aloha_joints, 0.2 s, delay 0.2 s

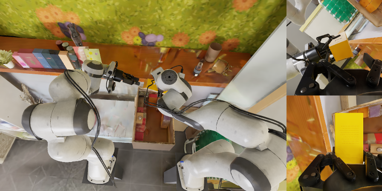R joints 31 -25 4 -148 -21 142 -32, 412 -56 451, 43 0 -90, -89 17 -42, 61. L joints -1 -11 5 -141 -72 95 89, 420 85 493, -7 -96 -28, 78 13 -61, 88. Camera -148 35 1288, 51 2 -86, 7 -100 2
[-0.017, -0.184, 0.083, -2.456, -1.260, 1.652, 1.558, 1.00, 0.548, -0.444, 0.070, -2.580, -0.368, 2.482, -0.552, 0.69]

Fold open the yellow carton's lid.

[0.021, -0.175, 0.135, -2.559, -1.333, 1.597, 1.371, 1.00, 0.467, -0.370, 0.287, -2.505, -0.606, 2.351, -0.308, 0.23]
